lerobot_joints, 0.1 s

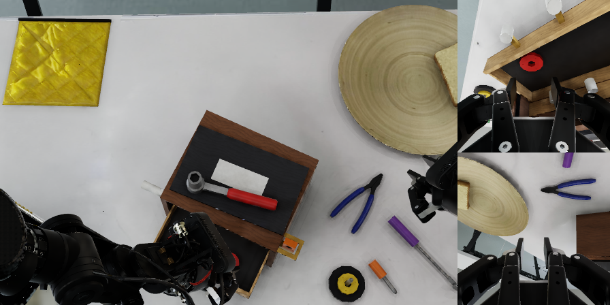R joints 48 -66 27 100 -116 36 12, 411 -296 191, 53 23 -82, -63 75 -20, 29. L joints -90 10 43 -98 69 2 14, 305 6 93, 24 -43 -87, 87 49 0, 47. Camera 101 5 1175, 33 -1 -94, -3 -100 0
{"right_j1.pos": 48.3, "right_j2.pos": -66.4, "right_j3.pos": 26.6, "right_j4.pos": 99.5, "right_j5.pos": -115.7, "right_j6.pos": 36.2, "right_j7.pos": 12.2, "right_grip.pos": 33, "left_j1.pos": -89.5, "left_j2.pos": 10.4, "left_j3.pos": 42.7, "left_j4.pos": -98.4, "left_j5.pos": 68.8, "left_j6.pos": 2.3, "left_j7.pos": 14.1, "left_grip.pos": 54}

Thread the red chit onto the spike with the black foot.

{"right_j1.pos": 48.3, "right_j2.pos": -66.4, "right_j3.pos": 26.6, "right_j4.pos": 99.5, "right_j5.pos": -115.7, "right_j6.pos": 36.2, "right_j7.pos": 12.2, "right_grip.pos": 34, "left_j1.pos": -89.4, "left_j2.pos": 10.1, "left_j3.pos": 42.6, "left_j4.pos": -98.3, "left_j5.pos": 68.7, "left_j6.pos": 2.1, "left_j7.pos": 14.0, "left_grip.pos": 54}
